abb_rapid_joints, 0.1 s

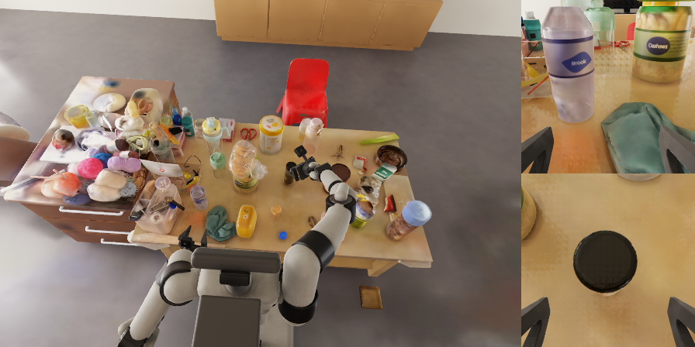R joints -65 28 -84 -46 71 11 -24, 603 -206 176, 51 39 -77, 61 -80 0, 83. L joints 51 47 0 -114 19 -40 3, 301 234 89, 99 -17 1, -17 -99 0, 72. Camera -165 -45 1263, 56 1 -83, 5 -100 2
T_ROB_R: MoveAbsJ [-64.8,27.6,-83.8,-46.3,71.0,11.4,-24.2], vmax, fine, tool0;
T_ROB_R: g_MoveTo 82.6;
T_ROB_L: MoveAbsJ [51.0,46.8,0.0,-114.3,19.3,-40.1,3.1], vmax, fine, tool0;
T_ROB_L: g_MoveTo 72.1;

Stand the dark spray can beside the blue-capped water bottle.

T_ROB_R: MoveAbsJ [-63.0,24.2,-82.1,-41.8,69.1,11.2,-25.3], vmax, fine, tool0;
T_ROB_R: g_MoveTo 82.0;
T_ROB_L: g_MoveTo 71.7;
